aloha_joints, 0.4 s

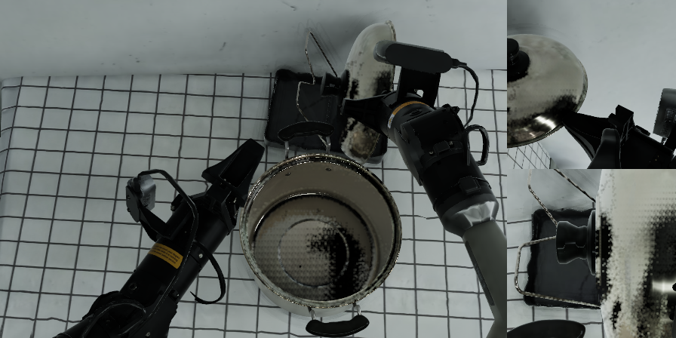R joints 18 100 -87 -12 46 33, 458 -195 229, 60 2 -80, -14 -98 -13, 2. L joints -50 80 -51 -39 -28 -47, 336 -4 327, 83 -55 -6, -3 -16 99, 68. Camera 15 -9 1085, 38 0 -92, -1 -100 0
[-0.877, 1.402, -0.896, -0.677, -0.483, -0.821, 0.68, 0.313, 1.738, -1.518, -0.215, 0.805, 0.578, 0.02]

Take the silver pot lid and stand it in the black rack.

[-0.877, 1.402, -0.896, -0.677, -0.483, -0.821, 0.69, 0.319, 1.750, -1.448, -0.230, 0.706, 0.617, 0.00]
